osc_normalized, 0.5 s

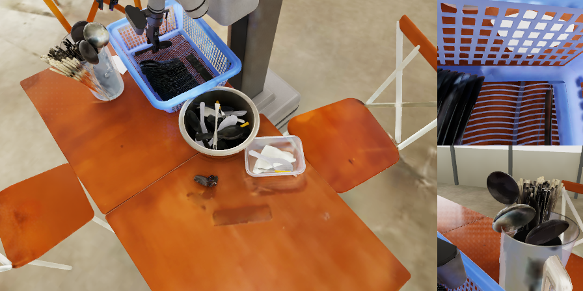R 324 -243 214, 66 56 -50, 65 -76 1, 31. L 234 -153 35, 13 -25 -96, -21 -95 22, 41. Camera 629 697 916, -30 -33 -89, -75 66 0

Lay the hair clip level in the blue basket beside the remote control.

[0.000, 0.000, 0.000, 0.000, 0.000, 0.000, 0.02, 0.053, 0.150, 0.393, -0.016, -0.027, 0.076, -0.29]
